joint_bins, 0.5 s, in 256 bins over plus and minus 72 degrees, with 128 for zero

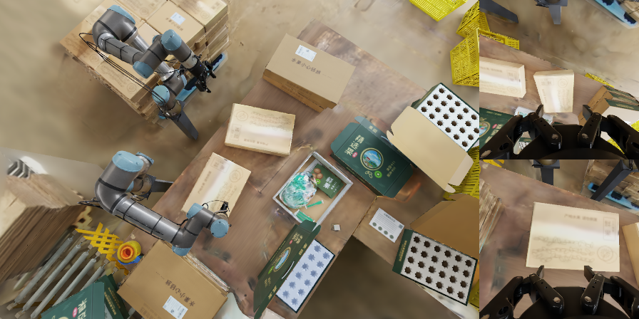R joints 77 -69 78 -92 -85 -8, 625 -286 385, -10 10 -99, 8 99 10, 87. L joints 72 -127 112 -103 -82 -17, 372 367 580, 49 -1 -87, -2 100 -2, 87. Camera 689 -138 1547, -5 16 -99, 95 30 0

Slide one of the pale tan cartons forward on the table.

135 156 99 136 125 141 253 128 128 128 128 128 128 254
